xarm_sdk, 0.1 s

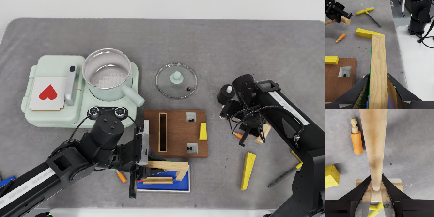R 316 -305 72, 0 -34 -94, 83 -52 19, 10. L 166 -2 187, -1 -85 -53, -100 2 -1, 18. Camera 8 12 849, 44 -2 -90, 1 -100 3
right.set_servo_cartesian([315.7, -304.7, 71.9, 168.6, 16.5, 54.4])
right.set_gripper_position(99)
left.set_servo_cartesian([166.1, -2.0, 187.1, -179.3, -58.3, -91.8])
left.set_gripper_position(177)

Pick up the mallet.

right.set_servo_cartesian([323.1, -330.3, 67.9, 167.3, 20.1, 61.2])
right.set_gripper_position(0)
left.set_servo_cartesian([166.3, -1.7, 187.0, -179.3, -58.3, -91.8])
left.set_gripper_position(0)
